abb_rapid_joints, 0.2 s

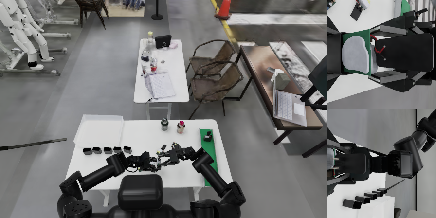R joints -21 -47 40 -96 -30 2 64, 389 -82 190, -8 94 -33, 100 8 0, 46. L joints -37 36 -70 -97 31 18 -30, 388 -61 108, 6 -85 -52, -100 -7 0, 56. Camera -62 -56 1307, 62 -4 -78, -3 -100 3
T_ROB_R: MoveAbsJ [-21.1,-46.5,39.8,-96.0,-30.0,2.3,63.8], vmax, fine, tool0;
T_ROB_R: g_MoveTo 45.9;
T_ROB_L: MoveAbsJ [-37.5,36.4,-69.6,-97.4,31.2,18.2,-30.1], vmax, fine, tool0;
T_ROB_L: g_MoveTo 55.6;

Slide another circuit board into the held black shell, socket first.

T_ROB_R: MoveAbsJ [-21.0,-45.8,40.3,-94.4,-29.4,1.2,64.1], vmax, fine, tool0;
T_ROB_R: g_MoveTo 0.8;
T_ROB_L: g_MoveTo 14.7;
